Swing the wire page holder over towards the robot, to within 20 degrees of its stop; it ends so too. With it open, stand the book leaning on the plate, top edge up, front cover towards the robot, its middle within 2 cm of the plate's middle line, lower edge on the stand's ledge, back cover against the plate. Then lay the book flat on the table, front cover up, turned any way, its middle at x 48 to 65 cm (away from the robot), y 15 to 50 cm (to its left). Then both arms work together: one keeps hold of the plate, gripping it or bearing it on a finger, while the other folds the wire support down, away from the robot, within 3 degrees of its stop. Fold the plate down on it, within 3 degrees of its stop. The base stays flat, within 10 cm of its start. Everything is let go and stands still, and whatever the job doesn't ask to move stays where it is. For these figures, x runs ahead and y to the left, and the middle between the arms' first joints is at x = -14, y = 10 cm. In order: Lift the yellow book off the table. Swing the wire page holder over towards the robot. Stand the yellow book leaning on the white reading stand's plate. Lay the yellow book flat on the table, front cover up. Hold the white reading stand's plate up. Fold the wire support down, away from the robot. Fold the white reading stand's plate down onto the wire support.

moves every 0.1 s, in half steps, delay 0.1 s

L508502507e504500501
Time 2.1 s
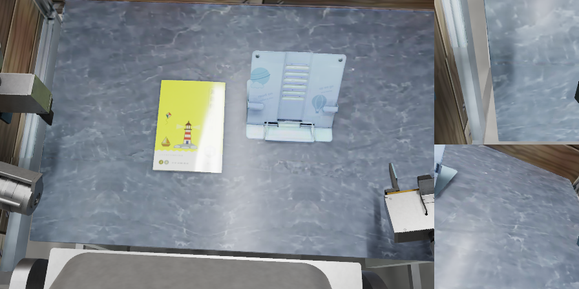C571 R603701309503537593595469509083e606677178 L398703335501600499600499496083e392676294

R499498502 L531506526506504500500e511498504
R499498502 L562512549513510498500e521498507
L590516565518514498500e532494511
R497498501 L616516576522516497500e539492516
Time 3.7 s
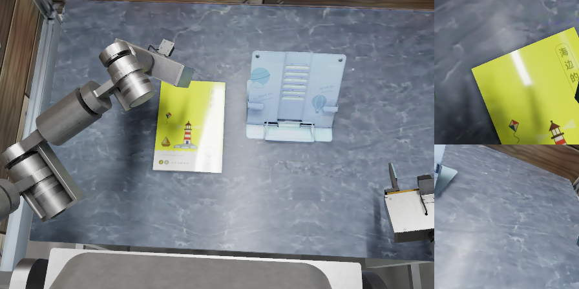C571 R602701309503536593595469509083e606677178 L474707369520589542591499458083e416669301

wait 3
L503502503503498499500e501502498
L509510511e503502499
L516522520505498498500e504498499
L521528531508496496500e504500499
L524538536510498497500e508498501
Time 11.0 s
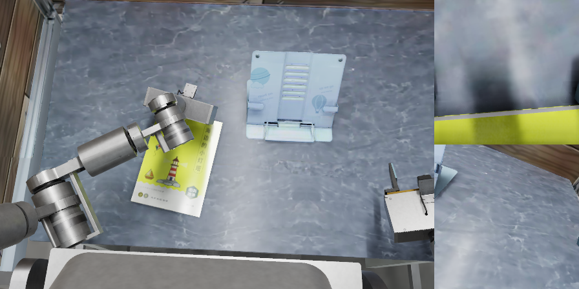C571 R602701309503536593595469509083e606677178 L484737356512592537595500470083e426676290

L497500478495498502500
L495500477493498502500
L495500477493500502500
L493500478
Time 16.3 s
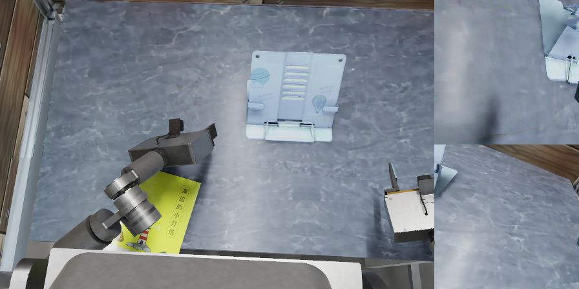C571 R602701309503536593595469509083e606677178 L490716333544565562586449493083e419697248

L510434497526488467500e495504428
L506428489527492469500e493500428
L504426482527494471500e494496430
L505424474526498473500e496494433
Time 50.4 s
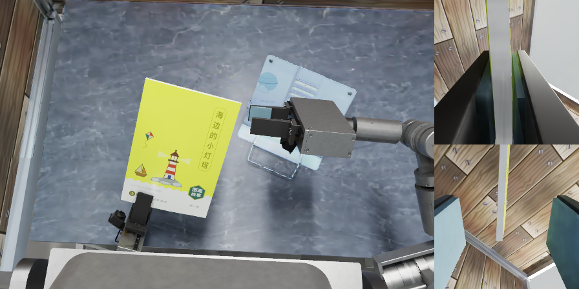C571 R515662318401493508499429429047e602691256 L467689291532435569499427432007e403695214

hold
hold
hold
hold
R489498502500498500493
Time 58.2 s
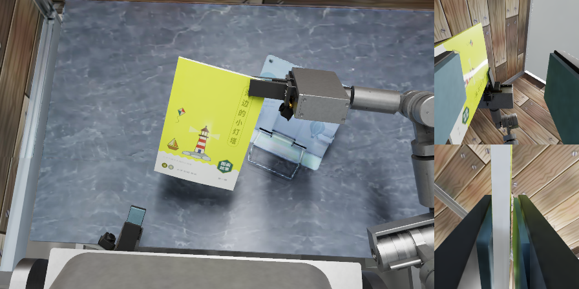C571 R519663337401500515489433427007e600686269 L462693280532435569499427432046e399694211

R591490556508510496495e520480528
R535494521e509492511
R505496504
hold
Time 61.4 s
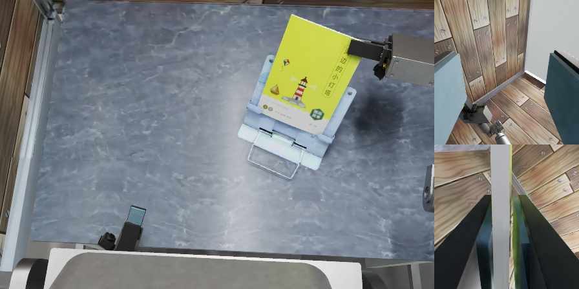C571 R568679366407513533465443426007e620671281 L462693280532435569499427432046e399694211

R496516492
R496512492
R496512492
R498512495
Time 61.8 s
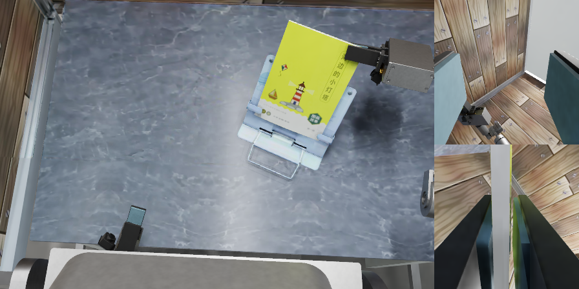C571 R567682364407513533465443426007e619673280 L462693280532435569499427432046e399694211

R498510495
R498508495499500502495
R498508495
R498508495
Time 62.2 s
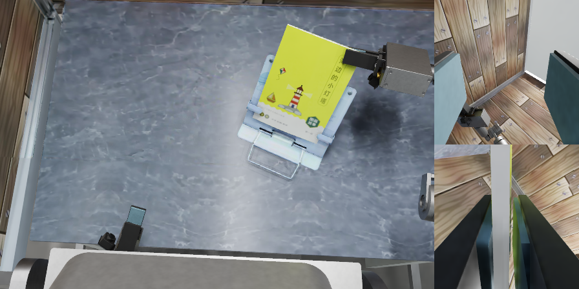C571 R567684363407513533466442426007e619674279 L462693280532435569499427432046e399694211

R498508495
R499508496
R499506497
R499504497
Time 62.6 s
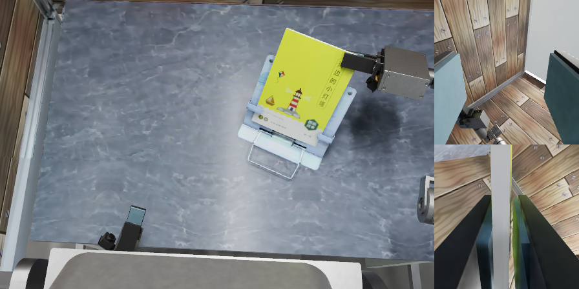C571 R566686362407513533466442426007e619675278 L462693280532435569499427432046e399694211

R499504497
R499504497
R499504497
R499506497
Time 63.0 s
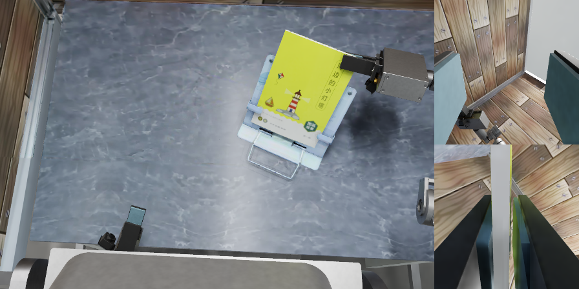C571 R566687361407513533466442426007e618676277 L462693280532435569499427432046e399694211

R499506497
R499504497
R499504497
R499506497
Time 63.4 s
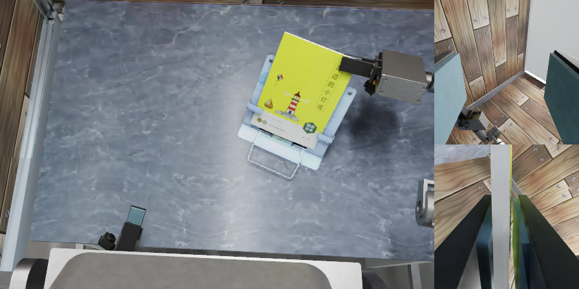C571 R566688361407513533466442426007e618676276 L462693280532435569499427432046e399694211

R499506497
R499504497
hold
hold
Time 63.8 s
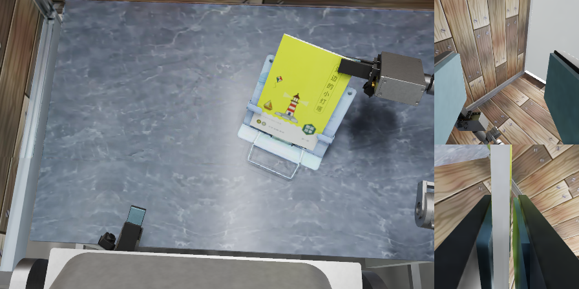C571 R565689360407513533466442426007e618677276 L462693280532435569499427432046e399694211

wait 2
R501502498
R499504497
hold
R501502498
R499504496
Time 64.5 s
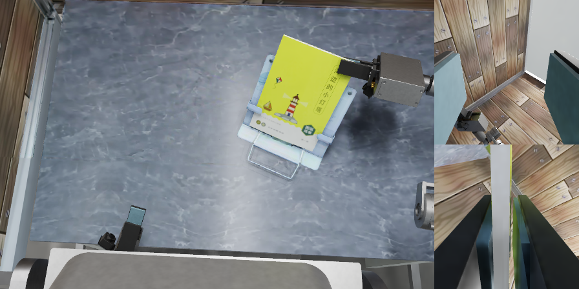C571 R565689360407513533466442426007e618677276 L462693280532435569499427432046e399694211

R499504497
R499504497
R499504497
R501504498
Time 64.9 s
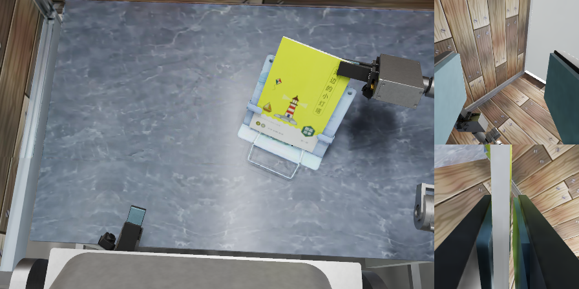C571 R565690359407513533466442426007e618678275 L462693280532435569499427432046e399694211

R499504497
R499504497
R499504497
R499504497
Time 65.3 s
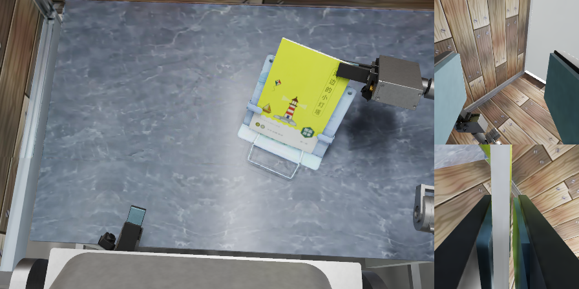C571 R565690359407513533466442426007e618678275 L462693280532435569499427432046e399694211

R499506496498500499495
R499504496
R499504497
R499504497
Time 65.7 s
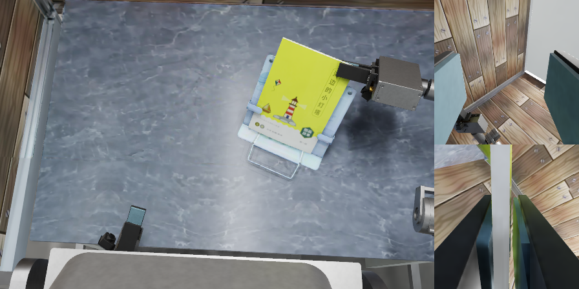C571 R565690359407512534466441427007e618679274 L462693280532435569499427432046e399694211

R499504497
R500500500
R500500500
hold
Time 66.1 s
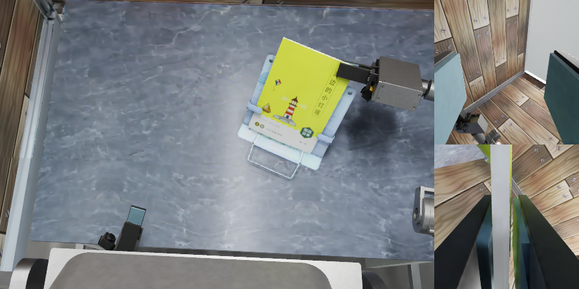C571 R565691359407512534466441427007e617679274 L462693280532435569499427432046e399694211

hold
R500502500500500500514
R500502500500500500505
R500500500500500500507
R499500502500500500506
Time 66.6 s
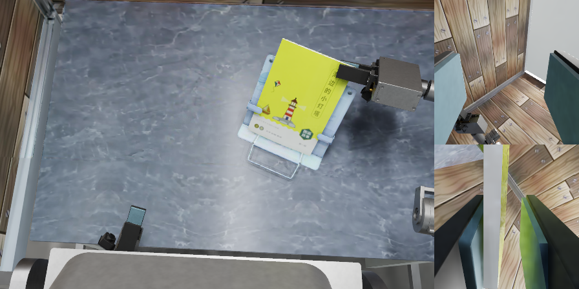C571 R565691359407512534465442427016e617679274 L462693280532435569499427432046e399694211

R501502503500500500513
R502502501500500500510
R511500498500500500508
R521500494500500500505
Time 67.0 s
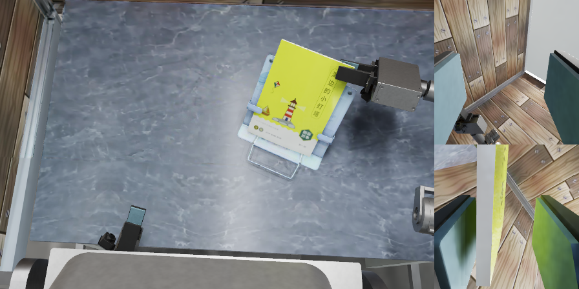C571 R565692358407512534466441427031e618679274 L462693280532435569499427432046e399694211

R522500493
R519500494
R514500496
R513500498
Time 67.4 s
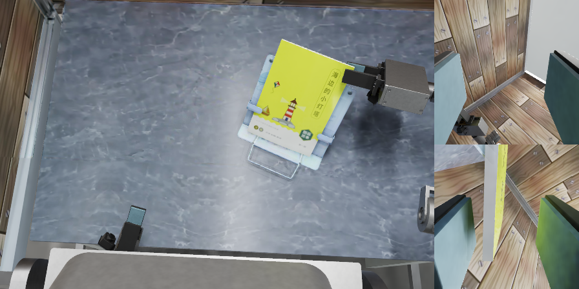C571 R569692357407513533466442426034e620678273 L462693280532435569499427432046e399694211

R514500496
R514500496
R513500498
R511500498
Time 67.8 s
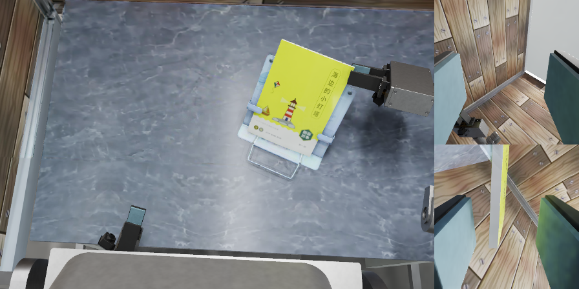C571 R571692356407513533466441426034e621678273 L462693280532435569499427432046e399694211

R510500497
R510500497
R509500499
R506500500
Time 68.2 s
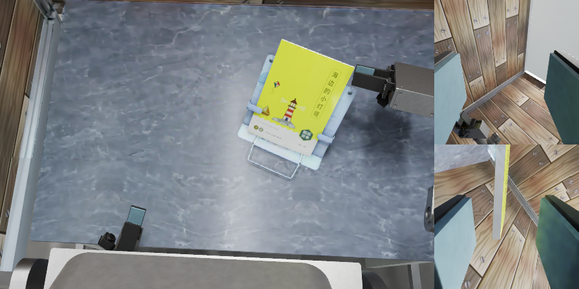C571 R574692355407513533466441426034e622678273 L462693280532435569499427432046e399694211

R511488498500500500506
R519478494500500500506
R514486496
R504498501
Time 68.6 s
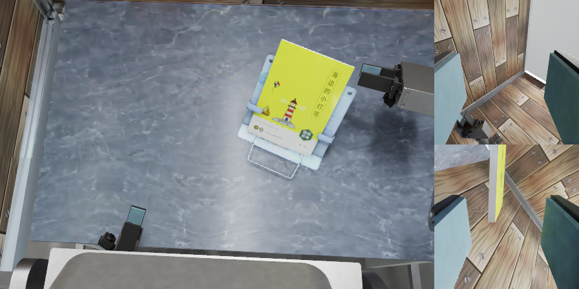C571 R576689355407513533466441426040e624677272 L462693280532435569499427432046e399694211

hold
hold
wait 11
R491508501496500501494
R483514507494498500494
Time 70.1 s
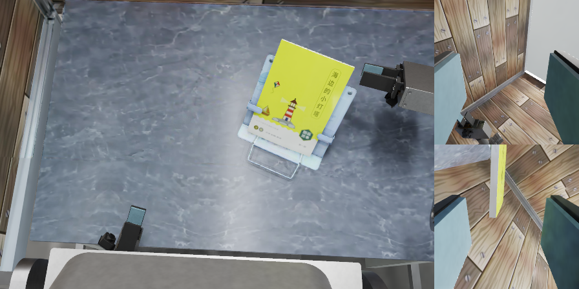C571 R577689355407513533466441427039e624677272 L462693280532435569499427432046e399694211

R480516508494498500500
R478510507496498499494
R474506508498500499494
R474504508
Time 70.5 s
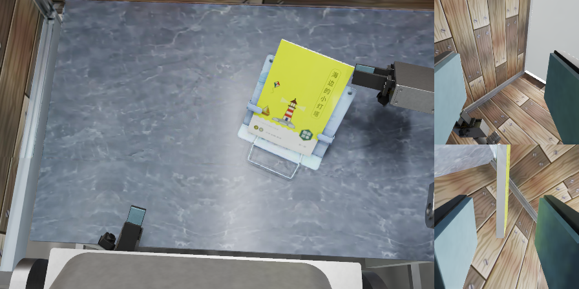C571 R573692357406514532466439429032e622676274 L462693280532435569499427432046e399694211

R474504508500500500493
R474504508500498500494
R474504508
R485502506
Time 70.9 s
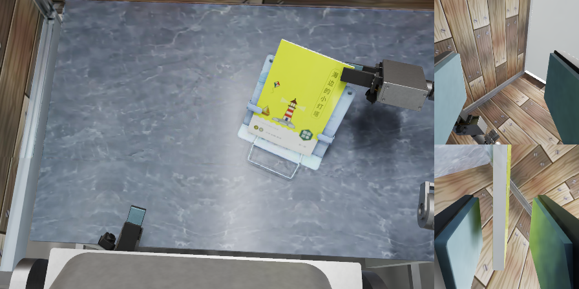C571 R567693358406514532466438429027e619677275 L462693280532435569499427432046e399694211

R496500501
hold
R500500500500500500474
R500500500500500500474
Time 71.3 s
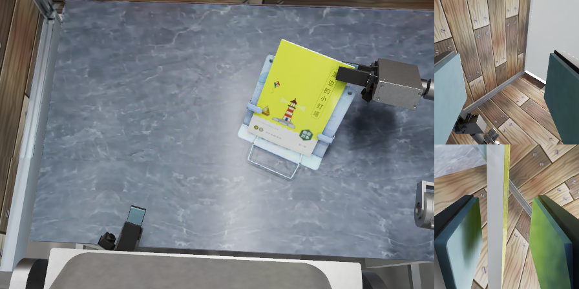C571 R565693359406514532467438429019e618677276 L462693280532435569499427432046e399694211

R500500500500500500489
R500500500502500501495
R500500500502500501495
R500500500501500498495
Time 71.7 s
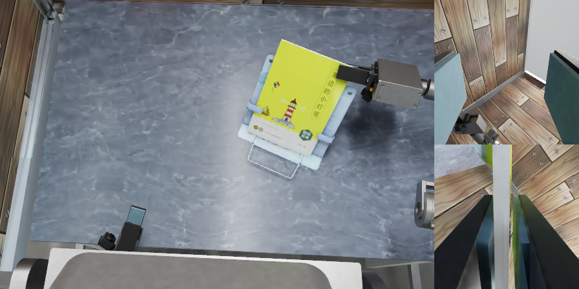C571 R565693359406513532467437429007e618677276 L462693280532435569499427432046e399694211

hold
hold
R505484510
R510468520
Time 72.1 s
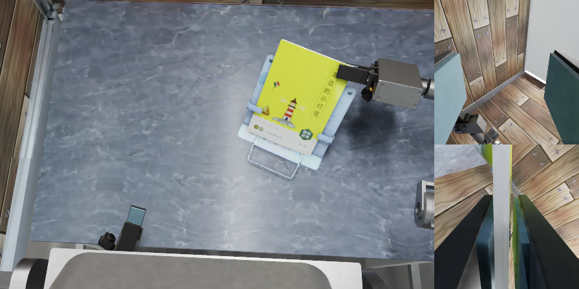C571 R565692359406514532467438429007e618676277 L462693280532435569499427432046e399694211

R511462525
R511462525
R512458525499500502495
R514450528
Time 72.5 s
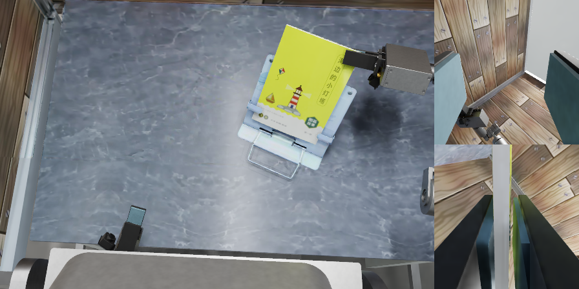C571 R568685364406514532466440428007e619671281 L462693280532435569499427432046e399694211

R513448530500502500495
R513448530
R501442498
R487434470498500499495
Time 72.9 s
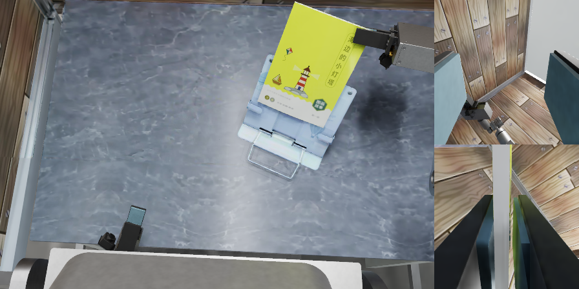C571 R570673369406513533466441427007e621665286 L462693280532435569499427432046e399694211

R491466478
R498496495
hold
hold
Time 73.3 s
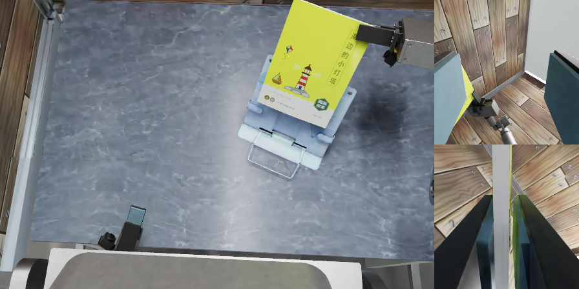C571 R568667366406514532466442426007e622668284 L462693280532435569499427432046e399694211

hold
hold
hold
hold
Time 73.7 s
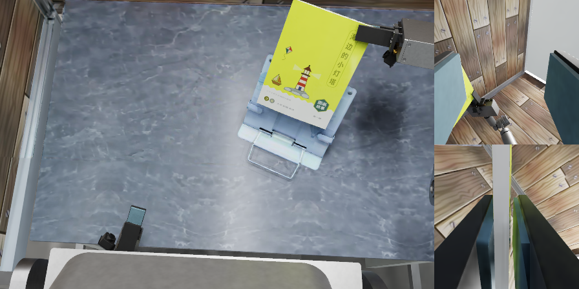C571 R568667366406515532466441427007e622668284 L462693280532435569499427432046e399694211

hold
R465506497492500506495e485514495
R388516489476500521495e449544482
R335514475466500533495e421560471
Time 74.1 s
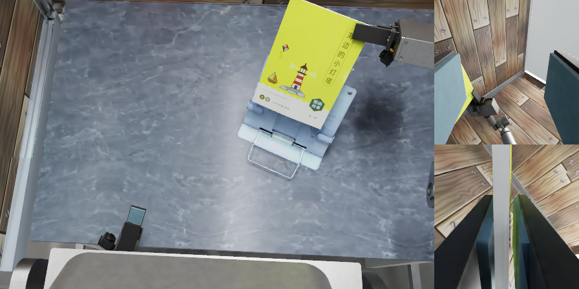C571 R563667366406512533468435431007e619670282 L462693280532435569499427432046e399694211

R365508468472498526495e434548471
R441504480487496513495e471520486
R491500495
hold
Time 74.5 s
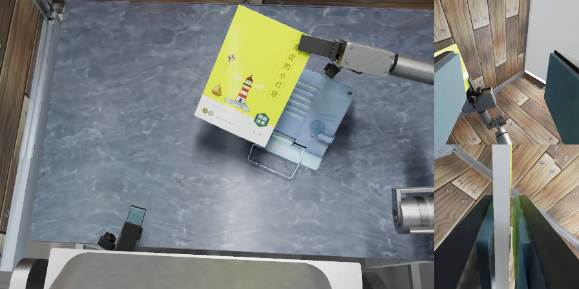C571 R540669361404503529480421442007e608678278 L462693280532435569499427432046e399694211

hold
hold
R467508497491502508495e484510492
R397528492473502523495e448526480
R348540480461502533495e421534471
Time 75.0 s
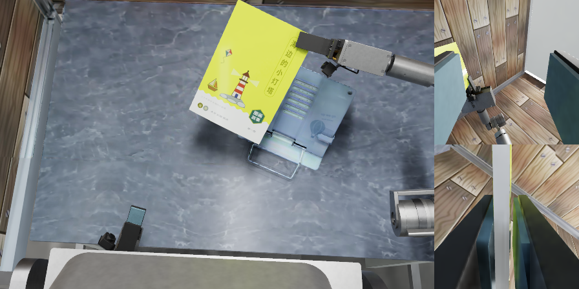C571 R536670362405499532483417447007e606679277 L462693280532435569499427432046e399694211

R377532477468502527495e436526472
R446516486485500512495e471512486
R492504497
hold
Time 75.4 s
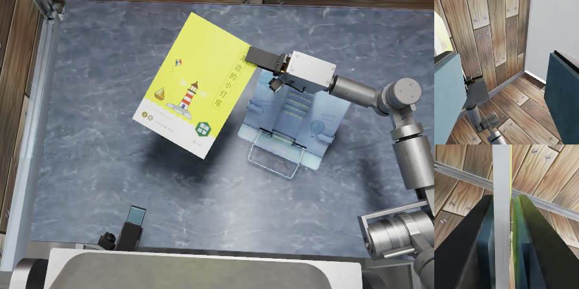C571 R515676358406491533496407463007e595684273 L462693280532435569499427432046e399694211

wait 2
L504498506498500499500e501498496
L516496520491504501500e500494487
L523496538482508502500e498490476
L520494545480508504500e497488472
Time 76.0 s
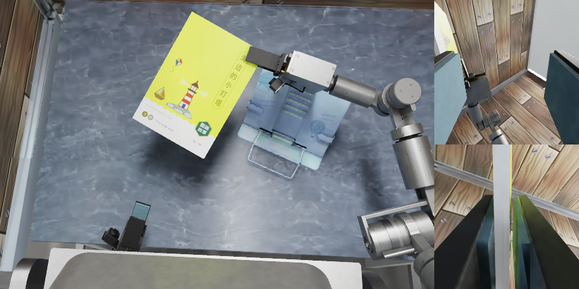C571 R515676358406491533496407463007e595684273 L464692284535439571498424435046e399693209

L518494546480506504500e497488472
L510494539482504502500e498490476
L502498524487504502500e497492484
L499498508e498496493
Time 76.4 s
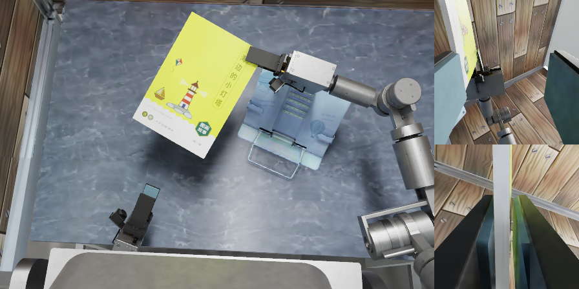C571 R515676358406491533496407463007e595684273 L468691293540450577497415447046e399691204

hold
hold
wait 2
L503504510e502504507
L509508537495504502500e499508516
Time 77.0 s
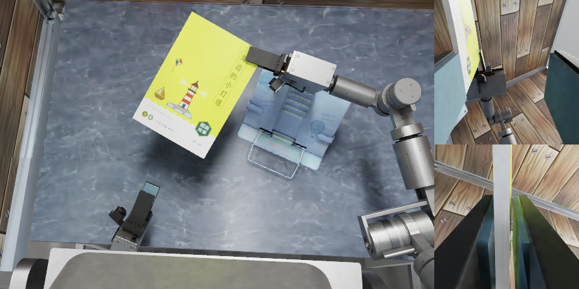C571 R515676358406491533496407463007e595684273 L468691294540452578497414448046e398691203

L516512565488510504500e495512528
L516514575484512505500e493514533
L517512574484512505500e493514533
L513506561486510504500e495512532
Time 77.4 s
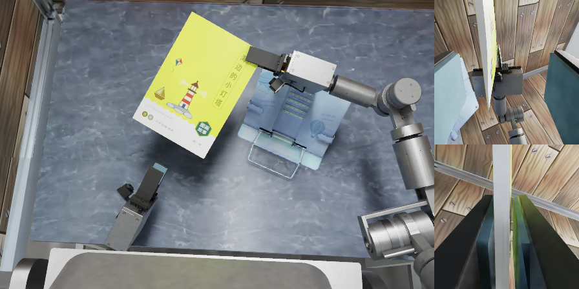C571 R515676358406491533496407463007e595684273 L472695307548462579496409458046e398693209

L508500539491506501500e497508520
L502498513e499502508
hold
hold
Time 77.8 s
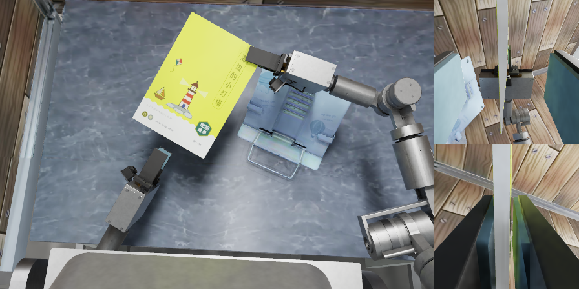C571 R515676358406491533496407463007e595684273 L473695314551467579496407463046e397695213

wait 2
L506496508500500500494
L512494519500500500494
L512492521
L509492516
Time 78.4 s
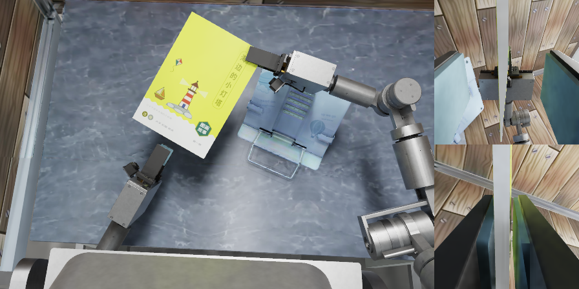C571 R515676358406491533496407463007e595684273 L475694316551467579496407464041e398695214

L508492513500500500492
L508494513500500500492
L508494513
L508494513
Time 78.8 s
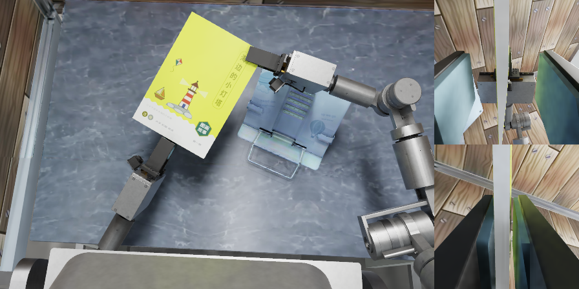C571 R515676358406491533496407463007e595684273 L477693319551467579496407464035e400696216

L507496511
L505496510
L504496508
L504496506502500501492
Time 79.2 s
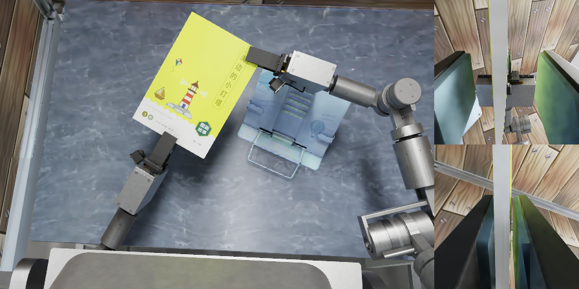C571 R515676358406491533496407463007e595684273 L478692322551466579495407464034e402696217

Re511496504 L504498506500500500492
Re511496504 L504498508
L502496507
L502496505
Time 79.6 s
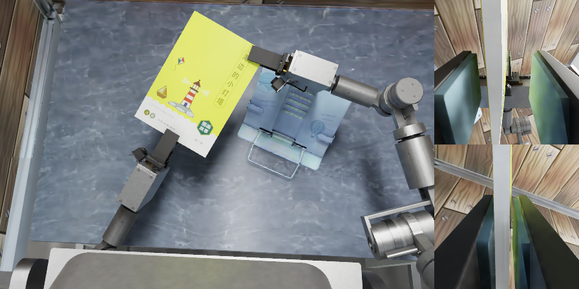C571 R516676359406491534495407463007e597684273 L479692323551467579496407464028e403696218

L503498503
L502498505e494504513
L502500505e493504514
L503498503
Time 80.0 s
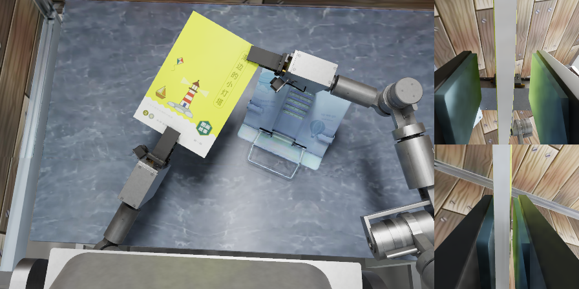C571 R516675359406491533496407463007e597684273 L479692324551467579496407464028e403697220

L503498503
L503498503
L503498503
L502498505
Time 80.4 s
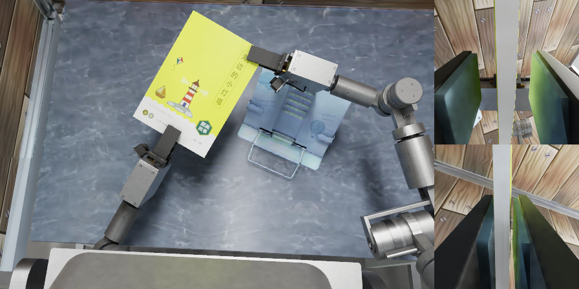C571 R516675359406491533496407463007e597684273 L480691325551467579496407464028e403697221

L502498505
hold
L501498503
L503498503
